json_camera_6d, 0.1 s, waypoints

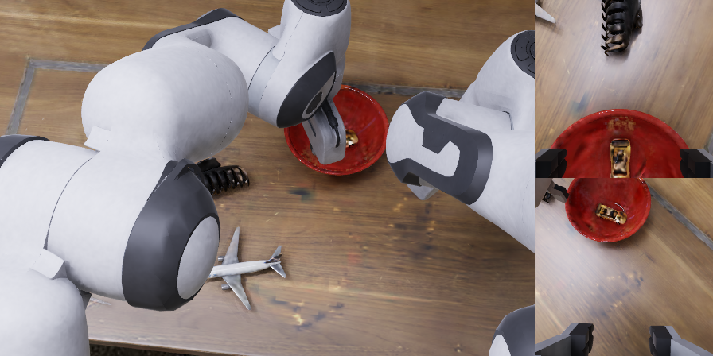R 256 -23 1086, -9 36 93, 77 -57 30, 40. L 57 -85 1206, -1 46 89, -34 -84 43, 78. Camera 1135, 0 -46 -89
{"right": {"position": [0.256, -0.023, 1.086], "rotation": [-0.632, -0.740, 0.229, 0.770, -0.566, 0.295], "gripper": 0.040}, "left": {"position": [0.057, -0.085, 1.206], "rotation": [-0.939, 0.299, -0.169, -0.344, -0.835, 0.429], "gripper": 0.078}}

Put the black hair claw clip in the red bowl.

{"right": {"position": [0.256, -0.023, 1.086], "rotation": [-0.632, -0.740, 0.230, 0.770, -0.565, 0.297], "gripper": 0.042}, "left": {"position": [-0.054, -0.051, 1.182], "rotation": [-0.940, 0.303, -0.158, -0.342, -0.837, 0.428], "gripper": 0.078}}
